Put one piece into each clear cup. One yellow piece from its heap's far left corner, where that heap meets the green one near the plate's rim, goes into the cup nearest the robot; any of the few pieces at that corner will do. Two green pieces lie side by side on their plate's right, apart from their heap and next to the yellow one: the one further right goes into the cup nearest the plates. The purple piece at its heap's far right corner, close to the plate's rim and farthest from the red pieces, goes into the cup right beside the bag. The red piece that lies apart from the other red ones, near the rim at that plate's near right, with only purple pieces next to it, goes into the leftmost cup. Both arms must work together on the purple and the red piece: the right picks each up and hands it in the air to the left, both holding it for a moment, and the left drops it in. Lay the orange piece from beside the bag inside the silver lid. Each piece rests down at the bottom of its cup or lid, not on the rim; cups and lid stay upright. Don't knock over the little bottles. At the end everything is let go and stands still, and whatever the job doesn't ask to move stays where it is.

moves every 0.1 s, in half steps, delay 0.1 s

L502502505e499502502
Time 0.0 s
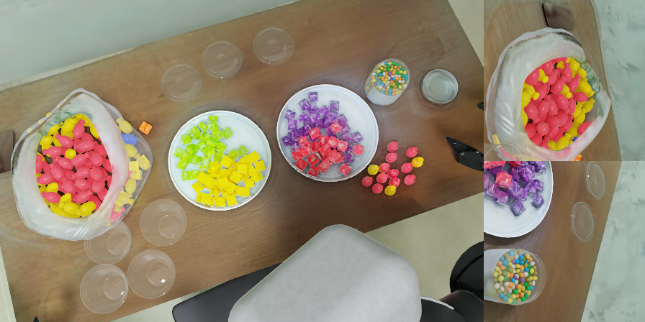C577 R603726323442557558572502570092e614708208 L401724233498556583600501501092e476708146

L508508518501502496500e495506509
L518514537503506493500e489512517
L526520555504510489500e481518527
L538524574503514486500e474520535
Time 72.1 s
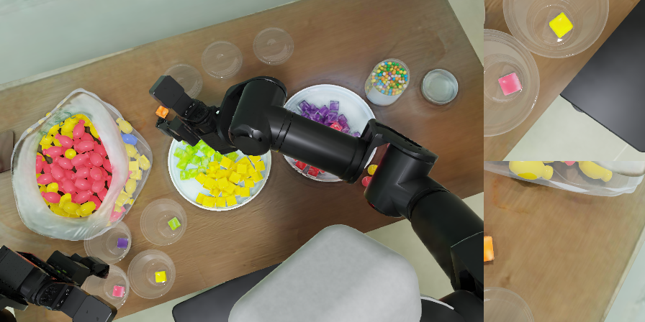C577 R457767339450576541560496580031e565702285 L432744241515598491449500414043e407661166

R492520510e491486514
R488522510e488482515
R492526514
R491524512
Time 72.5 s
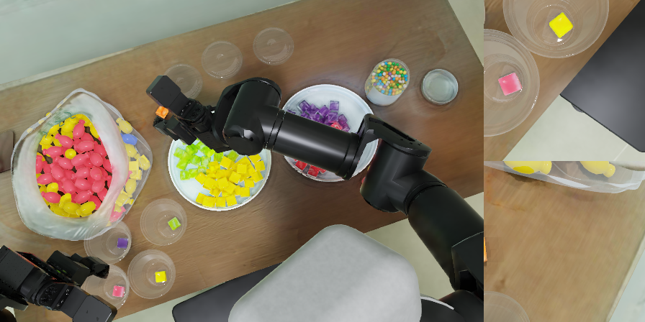C577 R455771341450576541560496580031e562700287 L432744241515598491449500414043e407661166

R493516508
R496510505
R497504501500500500483
R497500501500500500483e499492508
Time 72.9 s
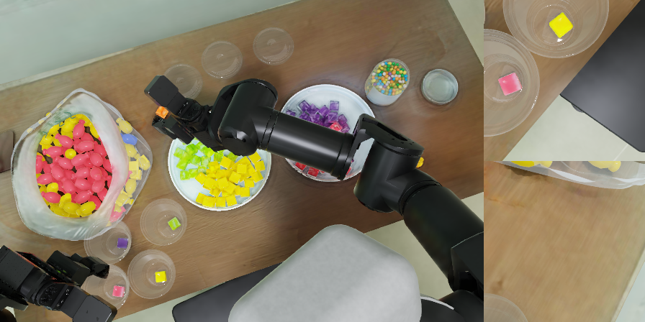C577 R454775342450577541560496580029e560699287 L432744241515598491449500414043e407661166

R499500502500500500487e501492509
R504500506503500499495
R503502503500502500495
R502500501500500500495
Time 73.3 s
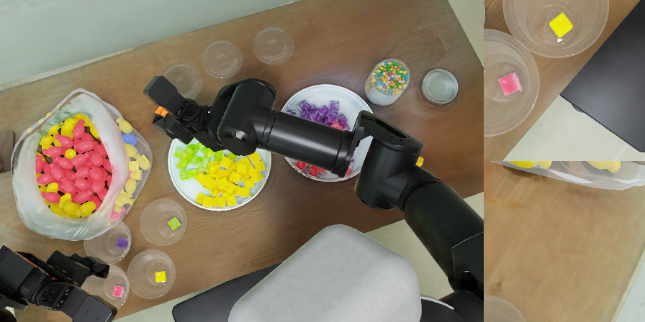C577 R453774342450577541560496580019e560698288 L432744241515598491449500414043e407661166

R506490496500500500505
R510480491
R509482493
R506480496
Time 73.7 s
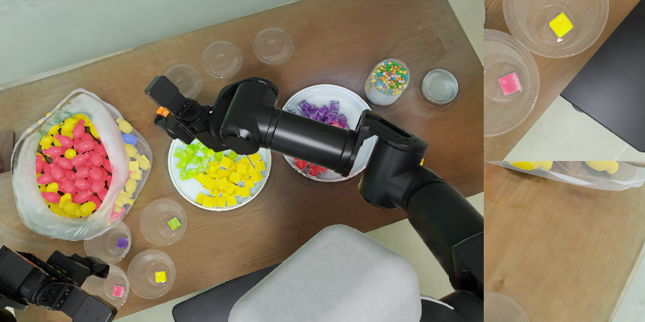C577 R455772342450577541560496580019e562698288 L432744241515598491449500414043e407661166

R505476498501500503500
R500468500504500506500e522492515
R503472499e522490515
R504470500504500501500
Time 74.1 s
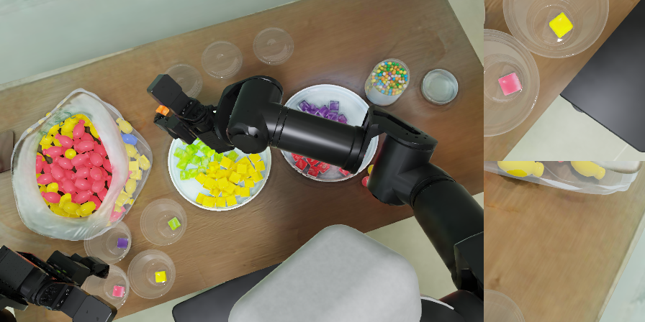C577 R455767341449575542560496580019e566698290 L432744241515598491449500414043e407661166

R502468501503500503500
R502474501502500505500
R504478500
R503474497503500503500
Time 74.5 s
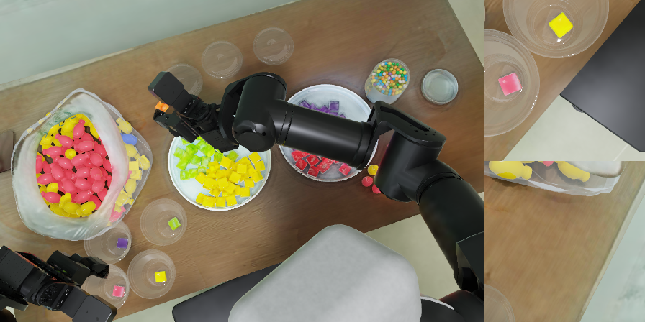C577 R456761341447573543560496580019e568697291 L432744241515598491449500414043e407661166

R501468498
R503472499503500503500e517490513
R503470499502500505500e518488513
R504470501503500503500
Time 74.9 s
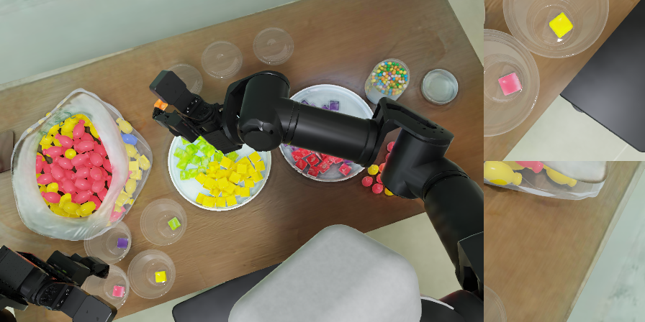C577 R456756340445571544560496580019e571697292 L432744241515598491449500414043e407661166

R500474500
R500484500
R501494503
hold
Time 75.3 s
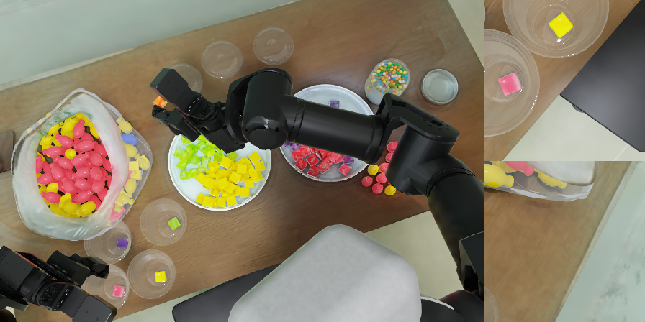C577 R456752340444570545560496580019e573696293 L432744241515598491449500414043e407661166

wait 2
R502498501501500503500e505502498
R503492499498504506500e509508493
R504488495495508509500e510518485
R507480494491510512500e513526477
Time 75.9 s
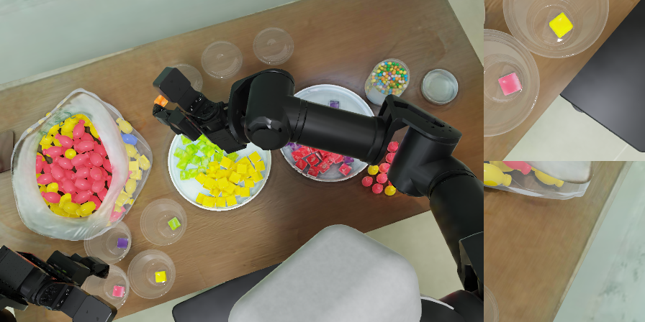C577 R457751340444569546562498579019e574697292 L432744241515598491449500414043e407661166

R515476495488514515500e518534469
R526472504487522518500e526538461
R542472514486526520500e531542452
R564474524488530521500e538544446
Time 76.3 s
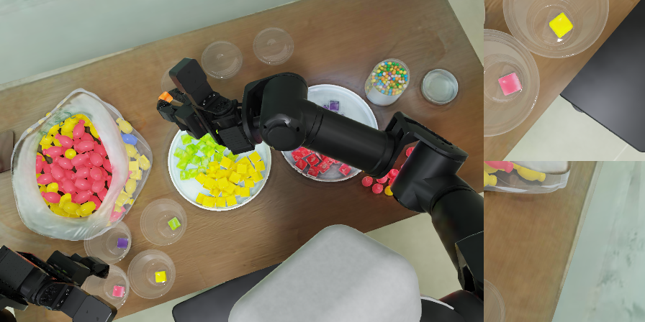C577 R461745341442566547571511570019e578703286 L432744241515598491449500414043e407661166

R588478538488536519500e543544437
R617486547487540517500e545542432
R645492551489544513500e550540425
R671498551490546509500e552534419
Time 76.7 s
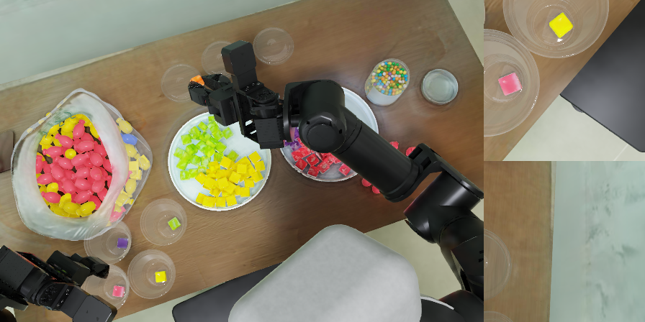C577 R481741349448564557584526548019e587712273 L432744241515598491449500414043e407661166

R694506546492548503500e556528414
R718510541496552499500e560520411
R731512524498550495500e561514408
R742510507497550490500e558506409
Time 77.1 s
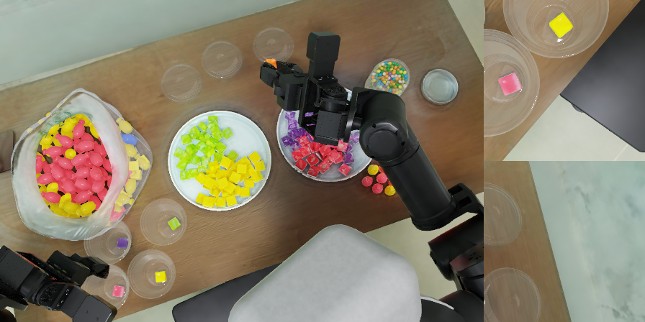C577 R522742358469566569595528515019e598717257 L432744241515598491449500414043e407661166

R743502492499548485500e557498413
R733492478501544481500e554490416
R719482466502540477500e550484421
R700474459504536478500e546480425
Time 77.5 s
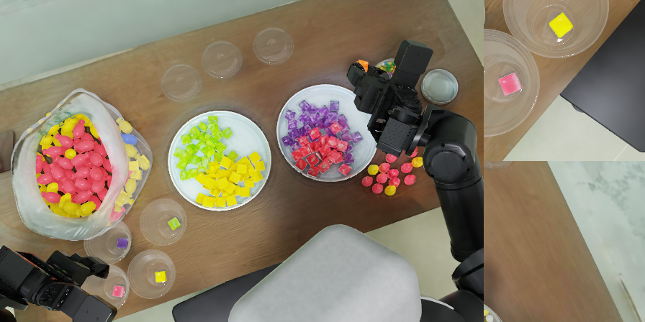C577 R570741356501567574597517483019e609716240 L432744241515598491449500414043e407661166

R674468455504530478500e540478434
R646466455502526479500e534478445
R614468460502520484500e527480457
R582474471503512486500e519484467
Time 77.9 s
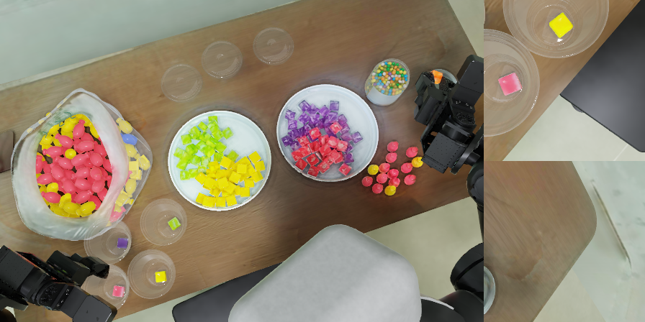C577 R603735348526564572593503464019e616713228 L432744241515598491449500414043e407661166

R548484482501508492500e512490479
R518492492e505496491
R503496499
hold
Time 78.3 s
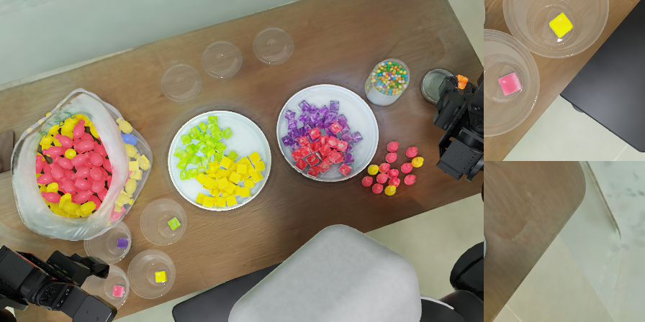C577 R612732344532562571591499459019e618711224 L432744241515598491449500414043e407661166

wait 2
R502510505e501500498
R507542522500502504500e500500504
R514584537497506507500e499504513
R520614544495506507500e497506520
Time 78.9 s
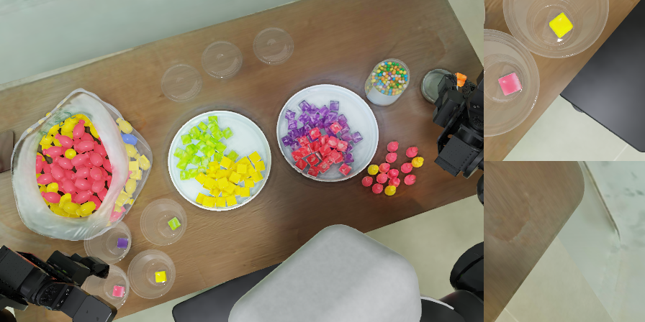C577 R613738348532562571591501458019e618711225 L432744241515598491449500414043e407661166

R519628546e493506523
R519630539499500497500e493506523
R514618531498496493500e494506521
R505594519498492493500e495504518
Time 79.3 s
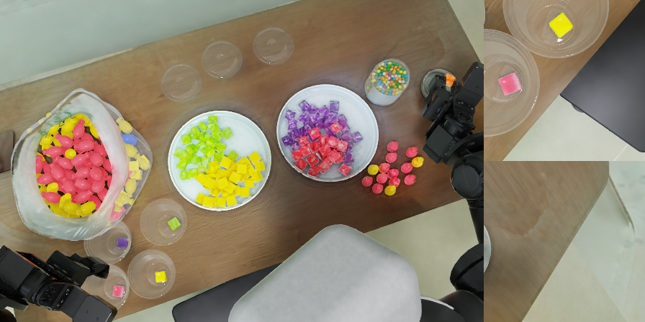C577 R618762357533562571590502456019e617712229 L432744241515598491449500414043e407661166

R503556510500494496500e498502510
R501524503e500500504
R499504504
R499498504
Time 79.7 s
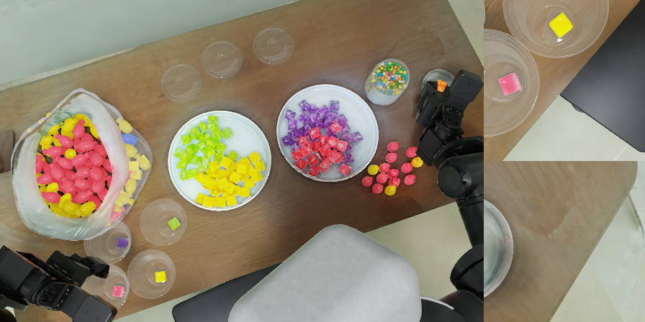C577 R619772359533562571591499459019e617712231 L432744241515598491449500414043e407661166

hold
hold
R499498502500500500514
R499498502500500500510
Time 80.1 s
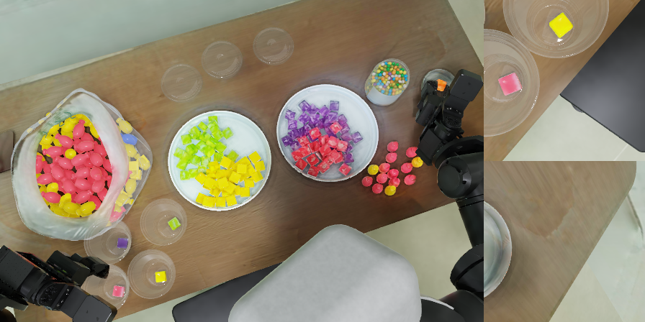C577 R619772359533562572591499459020e617712231 L432744241515598491449500414043e407661166

R500500500500500500507
hold
hold
hold
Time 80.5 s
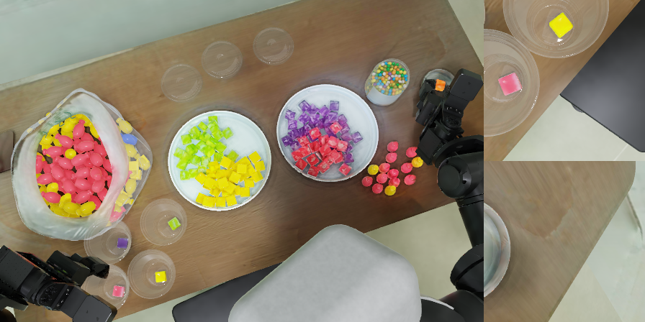C577 R618772359533562572591499459028e617712231 L432744241515598491449500414043e407661166

hold
R499488497
R498478495
R498470493
R499470491
R500478494
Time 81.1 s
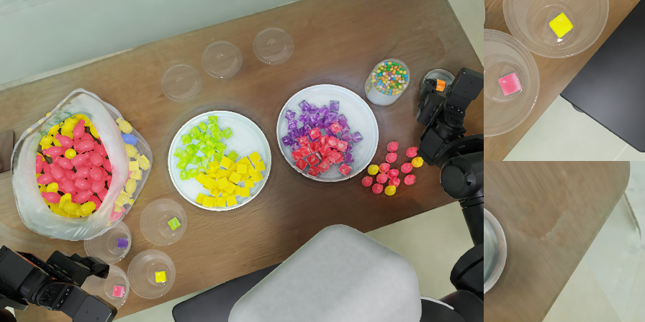C577 R618768358532562571591499459028e618712230 L432744241515598491449500414043e407661166

R501476496501500498517
R500474496500500500517
R499468497502500501513
R501468496501500498505e516490498
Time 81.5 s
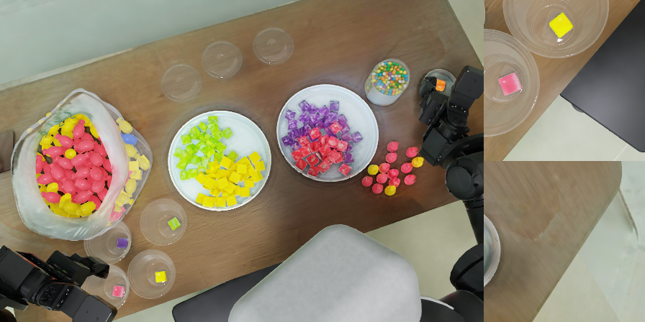C577 R617763357532562572591499459042e619711229 L432744241515598491449500414043e407661166

R500470494e518490498
R500470496
R500472496
R501482498
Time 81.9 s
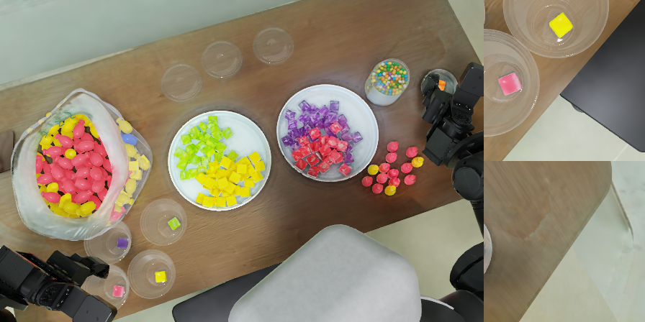C577 R617757356533562571591499459044e621710229 L432744241515598491449500414043e407661166

R501494498
R501500498
hold
hold
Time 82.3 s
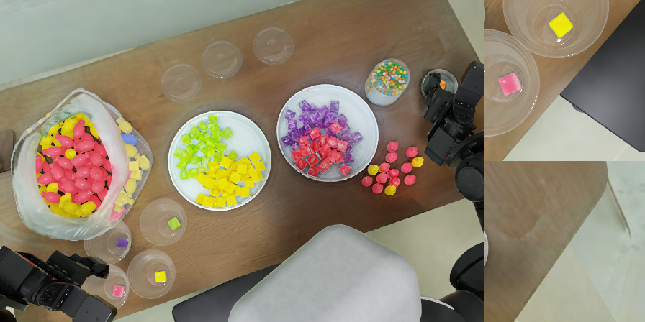C577 R617756356533562572591499459044e622709229 L432744241515598491449500414043e407661166

hold
hold
hold
hold
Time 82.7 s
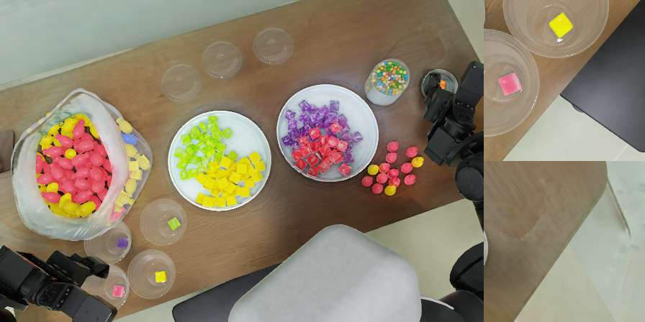C577 R617755356533562572591499459044e622709229 L432744241515598491449500414043e407661166

hold
hold
hold
hold
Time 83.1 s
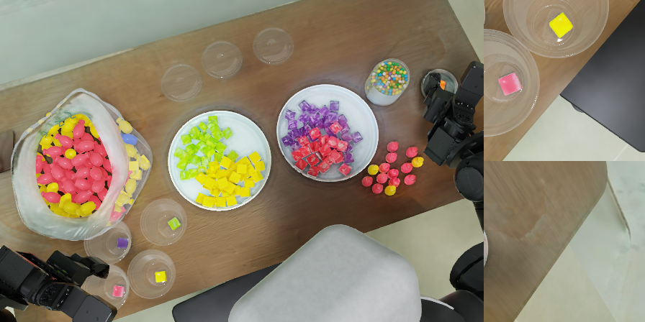C577 R617755356533562572591499459044e621709228 L432744241515598491449500414043e407661166

hold
hold
hold
hold
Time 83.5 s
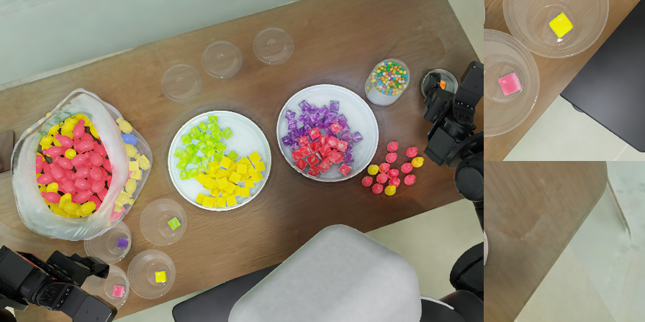C577 R617755356533562572591499459044e621710228 L432744241515598491449500414043e407661166

done
